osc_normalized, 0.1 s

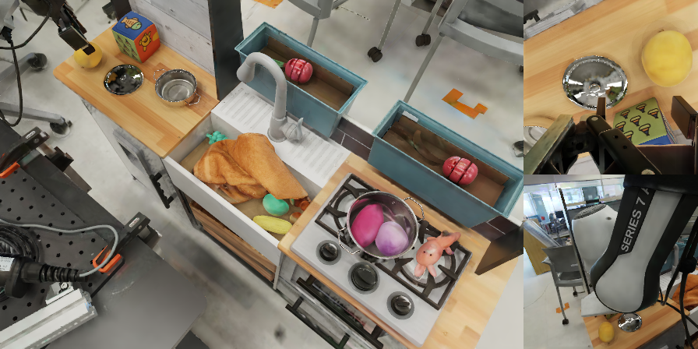R 569 339 105, 20 -10 -98, 37 93 -2, 64. Camera 323 -401 766, 34 29 -90, 65 -76 0

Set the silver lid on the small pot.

[0.049, -0.060, -0.010, 0.021, 0.048, 0.024, -0.14]
